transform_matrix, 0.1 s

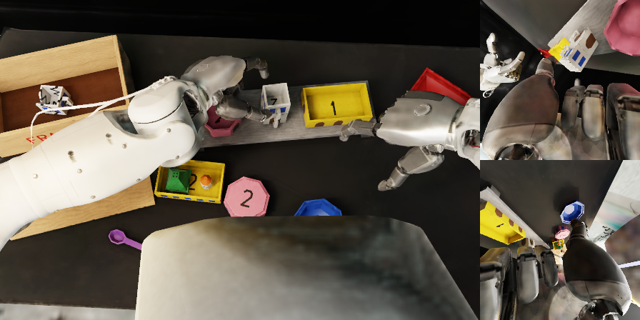R 387 -173 152, -12 18 -98, -82 -57 0, 89, tips -68 -38 201, -69 -144 201, -28 -75 100, -8 -78 93, 10 -86 82. L 498 18 139, 7 -62 -78, 99 12 0, 65, tips -55 59 198, -54 136 199, -26 77 97, -6 79 93, 13 86 84. Camera 175 37 783, 30 2 -96, 6 -100 0
right matrix: 0.554 -0.824 -0.118 0.387 -0.805 -0.566 0.177 -0.173 -0.213 -0.003 -0.977 0.152; gripper: 0.089; thumb: -0.068 -0.038 0.201; index: -0.069 -0.144 0.201; middle: -0.028 -0.075 0.100; ring: -0.008 -0.078 0.093; little: 0.010 -0.086 0.082
left matrix: -0.095 0.993 0.074 0.498 0.775 0.120 -0.620 0.018 -0.624 -0.001 -0.781 0.139; gripper: 0.065; thumb: -0.055 0.059 0.198; index: -0.054 0.136 0.199; middle: -0.026 0.077 0.097; ring: -0.006 0.079 0.093; little: 0.013 0.086 0.084

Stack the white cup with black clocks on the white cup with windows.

right matrix: 0.553 -0.824 -0.119 0.387 -0.805 -0.566 0.179 -0.173 -0.215 -0.003 -0.977 0.152; gripper: 0.092; thumb: -0.068 -0.039 0.201
left matrix: 0.024 1.000 -0.008 0.465 0.790 -0.024 -0.613 0.029 -0.612 0.009 -0.790 0.153; gripper: 0.068; thumb: -0.055 0.060 0.198
